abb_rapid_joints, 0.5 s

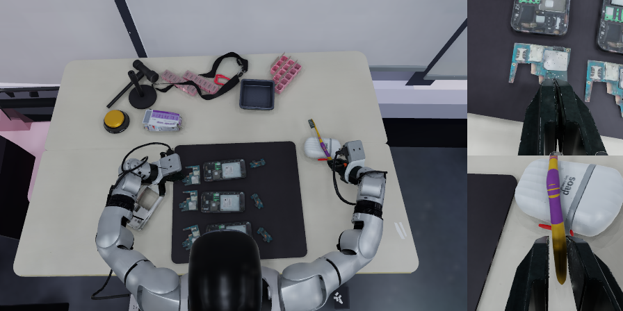R joints -39 -60 9 40 38 46 47, 351 -314 54, 64 36 -68, 24 -93 -27, 13. L joints -56 54 -48 33 -26 6 -69, 333 138 43, 10 -66 -75, -99 -16 1, 0. Camera -1 -19 989, 38 0 -92, -5 -100 -2
T_ROB_R: MoveAbsJ [-39.0,-60.1,8.6,39.9,37.9,46.1,47.1], vmax, fine, tool0;
T_ROB_R: g_MoveTo 13.3;
T_ROB_L: MoveAbsJ [-56.5,54.2,-48.0,32.7,-25.6,6.2,-69.2], vmax, fine, tool0;
T_ROB_L: g_MoveTo 0.0;

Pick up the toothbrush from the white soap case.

T_ROB_R: MoveAbsJ [-28.2,-62.7,1.7,11.6,40.2,55.0,24.3], vmax, fine, tool0;
T_ROB_R: g_MoveTo 0.0;
